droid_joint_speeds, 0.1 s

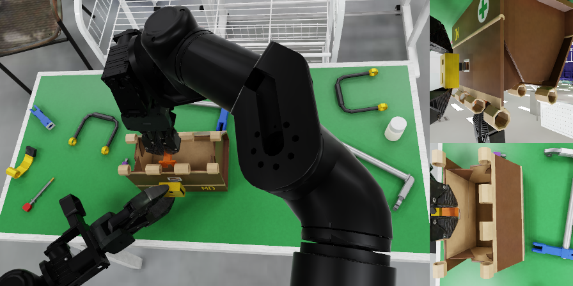R joints -99 -5 115 -61 164 42 -74, 448 45 215, -14 2 -99, 4 -100 -3, 11. L joints 25 24 -6 -109 102 36 -11, 384 43 150, 65 -76 0, -1 -1 100, 46. Camera 157 -198 915, 40 19 -90, 10 -98 -16

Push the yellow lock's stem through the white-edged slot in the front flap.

[0.00, 0.12, 0.28, 0.22, -0.18, 0.20, 0.25, 1.00, -0.02, 0.00, -0.01, 0.02, 0.01, 0.00, 0.01, 1.00]
